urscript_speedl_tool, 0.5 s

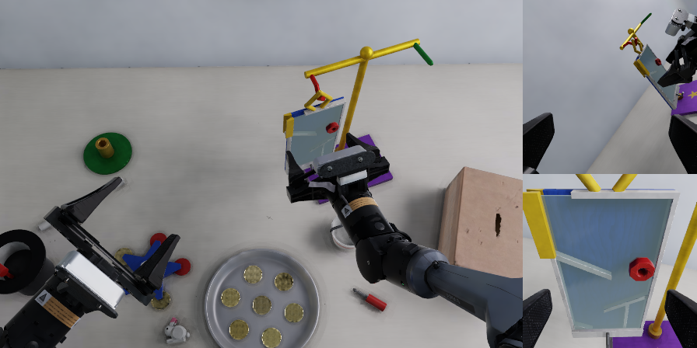R 91 674 401, -31 27 91, 95 0 32, 99. L -158 559 237, 59 3 81, 60 66 -46, 99. Camera 862, -1 88 47, 100 1 0

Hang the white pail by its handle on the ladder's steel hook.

speedl(in_tool([-0.212, 0.038, -0.109, -0.35, -0.68, 0.22]), a=5) # right
rq_move(20) # right
speedl(in_tool([0.000, 0.000, 0.000, 0.00, 0.00, 0.00]), a=5) # left
rq_move(0) # left
